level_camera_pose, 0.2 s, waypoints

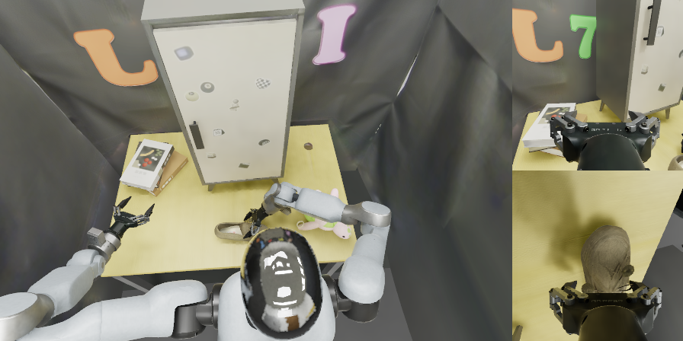R -78 1272 467, -61 75 -25, 2 -30 -95, 101. L -454 982 482, 31 27 91, 95 0 -32, 101. Camera 1315, -1 85 53, 100 2 0
R480818367439575475502470405101 L386746371531527591595500468101

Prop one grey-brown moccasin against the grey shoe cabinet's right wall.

R478821365439575474502469405098
